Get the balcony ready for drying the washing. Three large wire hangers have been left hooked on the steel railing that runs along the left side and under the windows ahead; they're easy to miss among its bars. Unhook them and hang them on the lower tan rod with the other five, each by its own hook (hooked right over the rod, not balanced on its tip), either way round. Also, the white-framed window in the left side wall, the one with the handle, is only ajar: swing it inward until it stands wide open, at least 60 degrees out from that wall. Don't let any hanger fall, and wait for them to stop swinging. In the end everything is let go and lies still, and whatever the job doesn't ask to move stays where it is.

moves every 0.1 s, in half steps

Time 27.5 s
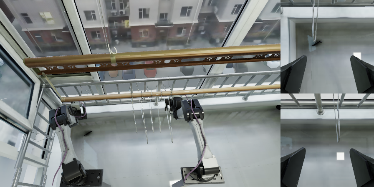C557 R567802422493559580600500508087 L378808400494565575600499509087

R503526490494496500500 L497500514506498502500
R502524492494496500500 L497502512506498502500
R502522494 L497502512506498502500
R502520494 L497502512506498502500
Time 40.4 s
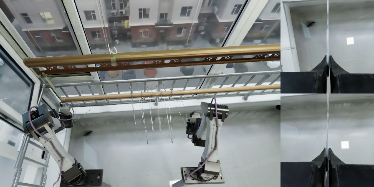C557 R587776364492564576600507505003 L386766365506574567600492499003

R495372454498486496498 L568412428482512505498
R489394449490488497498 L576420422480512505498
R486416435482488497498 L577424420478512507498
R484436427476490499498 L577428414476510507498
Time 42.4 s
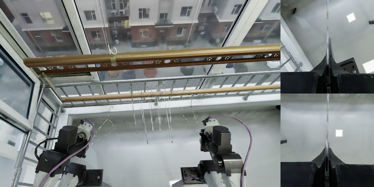C557 R581705316494573569600500509003 L439703305521581555593501463003

R510414364492502500498 L475426374506500496498
R509414366498500500498 L464428390514494493498
R509414372504498500498 L461432406520494493498
R507418402508498500498 L467444436520492493498
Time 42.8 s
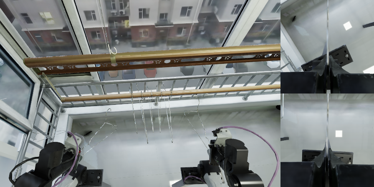C557 R583689299494570571600500509003 L438689291527573563592499461003

R506420430512500501498 L474452463520490493498
R504436468510500501498 L479462483518490495498
R500446492508500500498 L482466495518488497498
R500468504 L482474497516490497498
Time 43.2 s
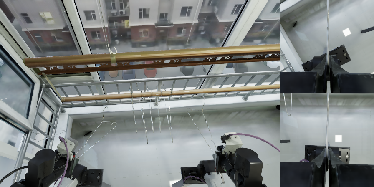C557 R583680294494566575600500509003 L437685289529568568592499462003

R500480504 L484480495512490499498
R498484500 L484484495510490499498
R500484498506500500498 L484484495510492499498
R498484498506498500498 L484486495510492501498
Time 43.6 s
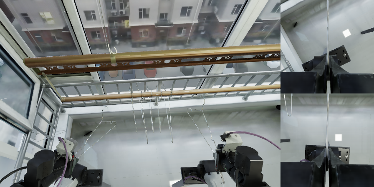C557 R583678294494566575600500509003 L436684289528567569593499463003

R498488498 L484486497510492501498
R498494498 L486490495508494500498
L490496497504496500498
L494500498
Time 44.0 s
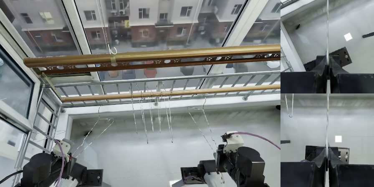C557 R583677294494565576600500509003 L435682288526564572594500465003

hold
hold
hold
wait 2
R499494514 L504482504
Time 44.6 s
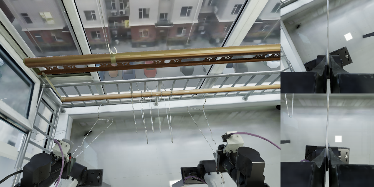C557 R583677294494565576600500509003 L434682288526564572594500466003

R496488530 L506464508
R495484546 L507448516
R495478558 L511444525
R494476568508500502498 L512448529494500504498
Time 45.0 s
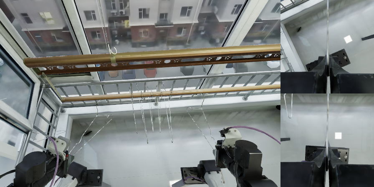C557 R583677298494569573600499509003 L435673290527562574594500466003

R492476572512500503498 L512450531494500502498
R492488572512500503498 L516458537
R496502570510506503498 L518468545
R499526558508506502498 L521488555
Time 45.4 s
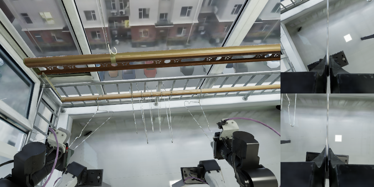C557 R581676305492567574599500512003 L437667294527565572594500465003

R501540546506506502498 L524498565
R500548534508504502498 L523516563
R497546526510500501498 L519536559
R493544520512496501498 L516554545
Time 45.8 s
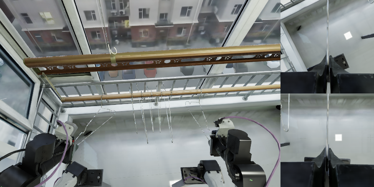C557 R582683309494567574600500509003 L438671299524567570594500467003

R495550516508498500498 L512554533506500498498
R501560516506504502498 L513554523508506496498
R503568518502506502498 L513558517506508498498
R503572524502506502498 L515568519506508498498
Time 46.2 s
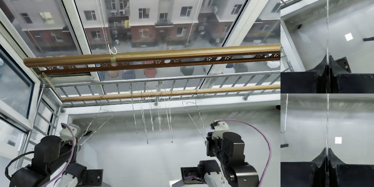C557 R581691311493565576600499510003 L438681301522566572595500470003

R501578524 L519574523506510498498
R497584524 L519588523502510500498
R497588526 L517598521498508502498
R497566518 L513576515496506502498
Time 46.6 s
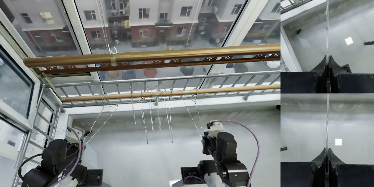C557 R581700315493563577600499509003 L440690304525562575595501468003

R497566520 L511576521494504502498
R497570522 L513582527492502502498
R499562518 L513574523492504502498
R499562522 L517574523494508502498
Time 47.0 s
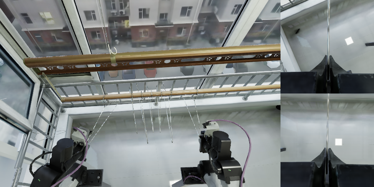C557 R581709319493564577600499510003 L441701308524562574595500469003

R499566526 L517580525494508502498
R499560522 L515570521494508502498
R498560528 L518570529494508502498
R496558530 L520564535496506502498
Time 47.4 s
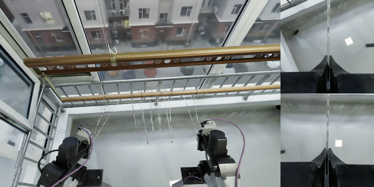C557 R580714324493563577600499510003 L443709312524562575595500469003

R496556528 L518562533494506504498
R499550524 L516558531494506504498
R499544518 L515554527496504504498
R499542516 L513554525496504502498
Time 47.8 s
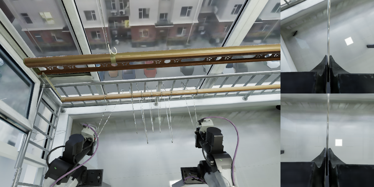C557 R580719328493564577600499510003 L445715317525562574595500467003

R499540512 L511550521496504502498
R500536508 L505542516496502502498
R500534504 L505540512494504504498
R500534502 L504540508494502504498
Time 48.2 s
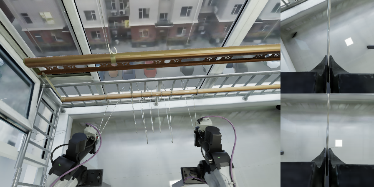C557 R580721330493564577600499510003 L446718319526562574594500467003

R500536502 L502542508494502504498
R500536500 L502544506494502504498
R500536500 L502544504494504504498
R500534496 L500540500494504504498
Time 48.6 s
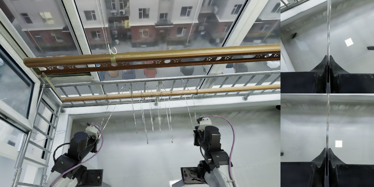C557 R580722331493563577600499510003 L447720322526562574594500467003

R500532494 L498536496494502504498
R500530492 L498534494492502504498
R501530490 L496532492492502504498
R501528490 L498532492492504504498
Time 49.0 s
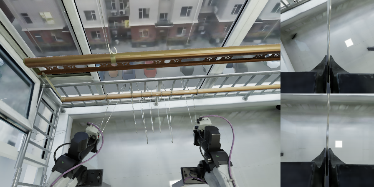C557 R580723331493563577600499510003 L447721322526561575594500467003

R501528490494502500498 L496532492492504504498
R501524490 L496530492492502504498
R503520490 L499524490492502504498
R503516490494502500498 L499520488492502504498
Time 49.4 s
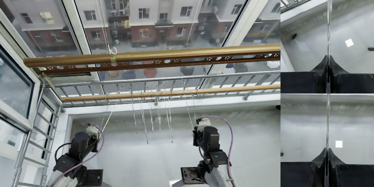C557 R579725331492563577600500510003 L447722323526561575595500467003

R502512492 L499516488492502504498
R503512490494502500498 L497516488492502504498
R503510490 L499516488492502504498
R503510490 L499514488492502504498
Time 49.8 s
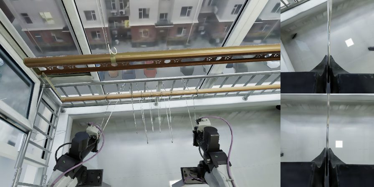C557 R579725331493563577600500509003 L447723323526562575594500467003

R502510492 L499514488492502502498
R502508492 L497512490494502502498
R502508492 L498508492
R502508492 L498508492
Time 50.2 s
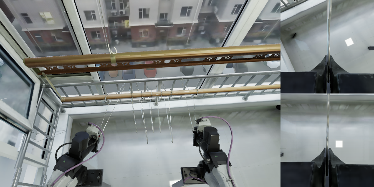C557 R579725331493563577600500509003 L447723322526562574594500467003

R500508494 L498508492
R500506494 L498508492
R500506494 L498508492
R500506494 L498508492
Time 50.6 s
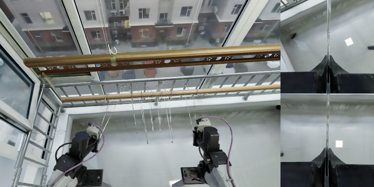C557 R579725331493563577600500509003 L447723322527562574594500466003

R500506494 L496508492
R500506496 L496508492
R500506496 L496508492
R498504496 L498508492
R498504496 L496508492
R500504496 L496508492
R500504496498500500537 L498508492496500502537
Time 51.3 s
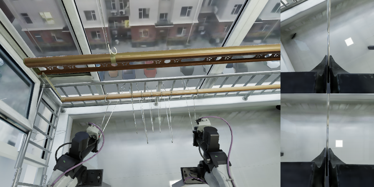C557 R580726330493564576600500509007 L447724322526563573594500466007

R500504496498500500537 L496508492496500502537
R498496504502500500528 L500498500500498500527
R496464532520500501500 L508464529516498495500
R496456540524500503500 L512454537523496491500
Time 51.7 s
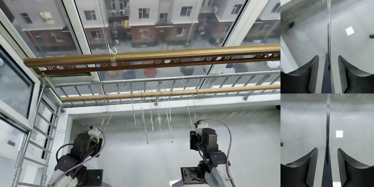C557 R580732325494572569600500509039 L445730316524572565594500465039

R498456540524500503500 L510454539523496491500
R498456540524500501500 L510454537520496493500
R496446528522500501500 L507442526520496493500
R497440514518500501500 L501436512518496493500
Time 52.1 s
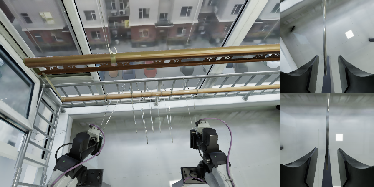C557 R580728328493567574600500509039 L446725319526567570593500464039

R502430494514500501500 L493430490512496495500
R504438468 L484434465
R505442452492500500500 L479436453492496502500
R505444446488500499500 L477438449488496503500
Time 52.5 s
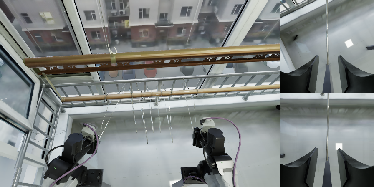C557 R580714327493560580600500509039 L446710317528559575593501464039

R505442446486500499500 L474454465484494505461
R505438448486500499500 L471466478482490507461
R505446450486500499500 L456500508475484509480
R503454452486500499500 L448522529473484509500
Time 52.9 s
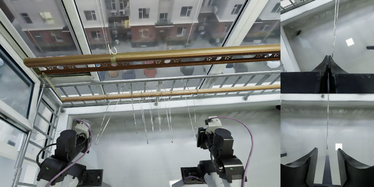C557 R580700322493559580600500509039 L439702317519565574597501475000

R502476456484498499500 L450530535478486507500
R502488462484500499500 L454524538488494503500
R502494466484500499500 L449512545500496502500
R502492470486500499500 L437512551504490502500
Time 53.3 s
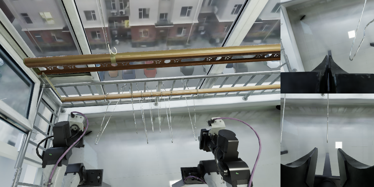C557 R581695318493561579600500509039 L429708321507574567599501488000

R503494476488500499500 L458508540506498502500
R501502482490500499500 L456512536508500500500
R499510486490498499500 L444518533510496501500
R499510490490498499500 L428528532508490500500
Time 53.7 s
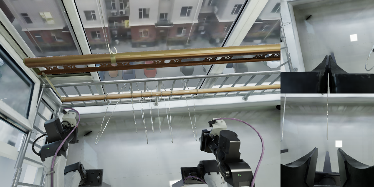C557 R581694316493562578600500508039 L418709326501573569600502497000

R500508492492500500500 L451530523506496500500
R498508492492498500500 L451532521508498498500
R498506494494498500500 L443532521510498499500
R500502496 L427536520510492499500
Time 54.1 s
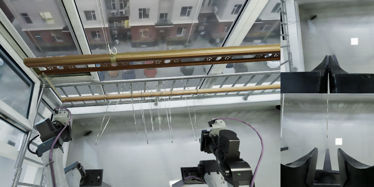C557 R581695315494564576600500508039 L407713329495572570600501506000

L449532517508498500500
L451532517512498501500
L443528517514498503500
L425534516514492501500
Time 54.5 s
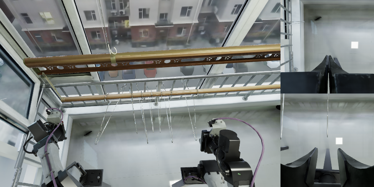C557 R581695315493565576600500509039 L396717330490570570599501513000

L447528513512496501500
L447524515514498503500
L441524517514498503500
L425534514514494501500
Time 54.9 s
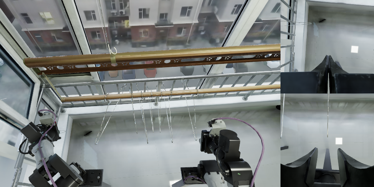C557 R581695315493565576600500509039 L386722331486568572598500520000

L443524513512496503500
L439512517516496507500
L429506522520496509500
L413514519518492507500
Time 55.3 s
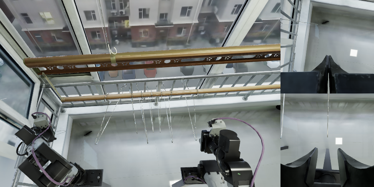C557 R581695315493565576600500509039 L376727332481566573597498526000

L431508518516496507500
L429502520518496509500
L425504520520496509500
L413514517520492507500
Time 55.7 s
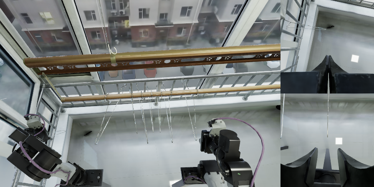C557 R581695315493565576600500509039 L364731333476562574595499531000

L433510514518494507500
L433508514518494507500
L427508516520494507500
L413516515522490505500
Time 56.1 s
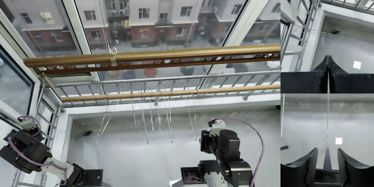C557 R581695315493565576600500509039 L353734335470557576593501536000

L435512510518492503500
L437512511518492505500
L431512512520494505500
L415522509522490505500
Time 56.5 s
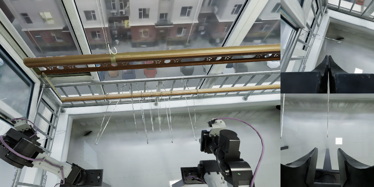C557 R581695315493565576600500509039 L341738336464552578591501541000

L438518505518492503500
L440516505518492505500
L433514508520494507500
L417522509522492507500
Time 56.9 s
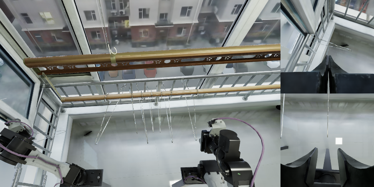C557 R581695315493565576600500509039 L330741337458546579589501546000

L440520503518494503500
L442520503518492503500
L438520505520492505500
L422530504522492507500
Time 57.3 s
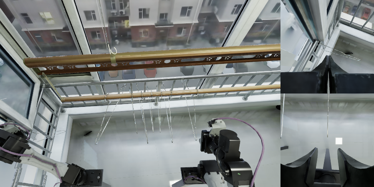C557 R581695315493565576600500509039 L318745338453539579586501551000

L444528499516494505500
L444526497518492505500
L438522499520492507500
L426530500520490509500
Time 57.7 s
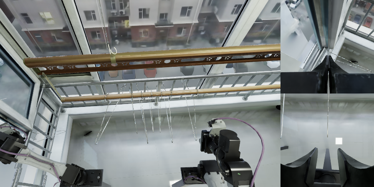C557 R581695315493565576600500509039 L307749339447531579583501555000

L446528493516492505500
L456526492514494503500
L460522492514494505500
L458522494514494505500
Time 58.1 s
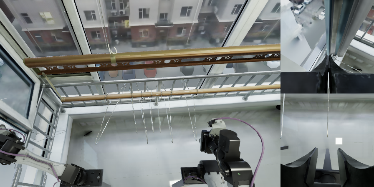C557 R581695315493565576600500509039 L299751339444525579582501558000

L468528490512494503500
L479528489510494501500
L483524489508494500500
L485522487508494500500
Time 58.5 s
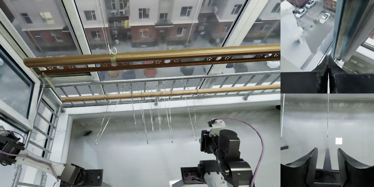C557 R581695315493565576600500509039 L294753340442520579581500559000

L483522487506494500500
L483524485506494500500
L483526483506494500500
L487526483506494500500
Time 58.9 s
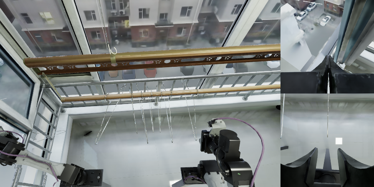C557 R581695315493565576600500509039 L291753340441517579580500560000

L493526484504494498500
L499524484504494496500
L499520484502496498500
L499520484
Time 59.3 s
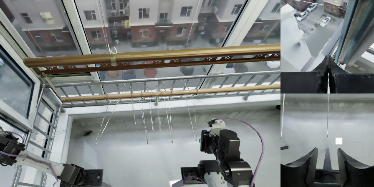C557 R581695315493565576600500509039 L290754340440516579580500560000

L499520484
L501520486
L500514492
L500504498
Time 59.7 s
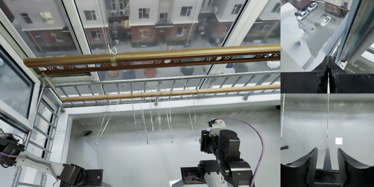C557 R581695315493565576600500509039 L290757338440516578579499561000

hold
hold
hold
hold
L487500521
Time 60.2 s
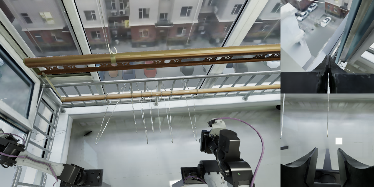C557 R581695315493565576600500509039 L290756338439516578579499562000

L473500545500504500500
L464500568500508498500
L471514585498512492500
L487526589495514486500
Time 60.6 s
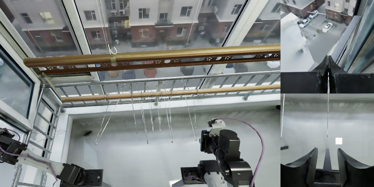C557 R581695315493565576600500509039 L282751347441509580581504559000

L495538584493514482500
L502542566493510480500
L505540554493510482500
L540540538493510482500
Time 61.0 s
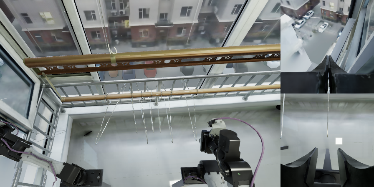C557 R581695315493565576600500509039 L279752357445510583584503555000

L570538530493512484500
L597536525493516486500
L603504528496522494500
L590452539504528506500
